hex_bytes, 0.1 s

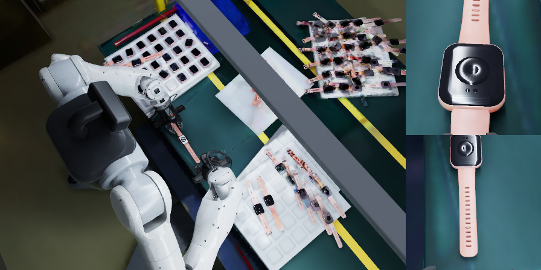R -5 1153 250, -30 83 47, 85 0 53, 39. L -123 1252 423, 32 83 -46, -82 0 -57, 17. Camera 1278, -1 95 31, 100 1 0

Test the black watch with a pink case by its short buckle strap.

80080080080080080080D8007F67EC800800800FFF
